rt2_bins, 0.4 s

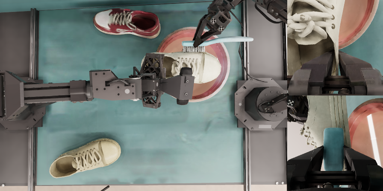R 190 -170 204, -70 63 -34, 36 -9 -93, 31. L 85 -66 185, 23 -36 -91, -96 5 -26, 3. Camera 4 -9 854, 3 0 -100, 0 -100 0

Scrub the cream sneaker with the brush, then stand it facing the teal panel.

0 128 143 126 126 128 134 255 129 128 128 128 128 128 255
